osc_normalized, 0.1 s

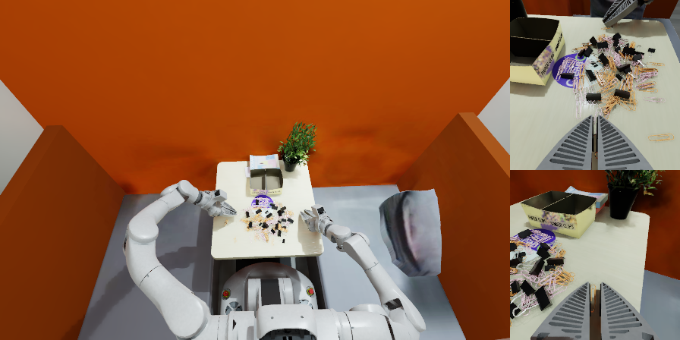R 580 -192 24, 71 29 -65, 38 -92 1, 15. L 575 169 49, 9 -61 -79, -99 -13 -1, 5. Camera -81 60 1238, 62 0 -79, -2 -100 -1

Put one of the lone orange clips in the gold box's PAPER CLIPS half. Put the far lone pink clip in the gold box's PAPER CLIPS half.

[-0.005, -0.003, -0.003, 0.000, 0.000, 0.000, 0.72, 0.000, 0.000, 0.000, 0.000, 0.000, 0.000, 0.98]
